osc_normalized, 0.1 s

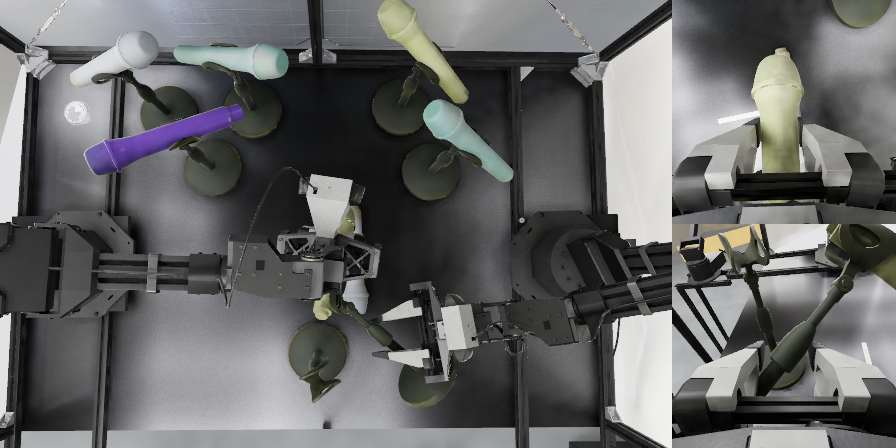R -120 -89 176, -16 95 -27, 98 13 -15, 44. L 36 -25 169, 23 -16 -96, -15 -98 13, 34. Camera 4 -14 927, 8 -1 -100, 0 -100 1

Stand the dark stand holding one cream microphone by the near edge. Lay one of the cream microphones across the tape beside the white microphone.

[-0.035, -0.001, 0.010, 0.012, 0.000, 0.017, 1.00, -0.010, 0.008, -0.017, 0.009, 0.001, 0.012, 1.00]
